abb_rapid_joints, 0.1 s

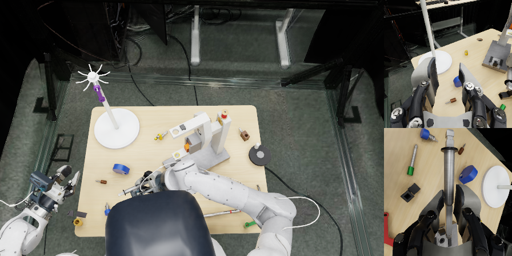R joints -45 -63 22 -111 -61 -43 47, 321 119 160, 7 73 -68, 81 36 47, 14. L joints 157 -38 -122 -123 44 -20 22, 344 334 271, 86 -50 -5, -50 -86 -2, 32. Camera 17 -44 1255, 44 -3 -90, -1 -100 2
T_ROB_R: MoveAbsJ [-45.3,-63.1,22.2,-110.5,-61.4,-43.4,46.8], vmax, fine, tool0;
T_ROB_R: g_MoveTo 14.4;
T_ROB_L: MoveAbsJ [157.3,-37.9,-122.1,-122.5,43.8,-19.8,22.0], vmax, fine, tool0;
T_ROB_L: g_MoveTo 31.8;

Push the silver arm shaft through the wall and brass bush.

T_ROB_R: g_MoveTo 0.0;
T_ROB_L: MoveAbsJ [153.0,-34.1,-114.7,-115.3,54.8,-24.8,31.1], vmax, fine, tool0;
T_ROB_L: g_MoveTo 31.3;
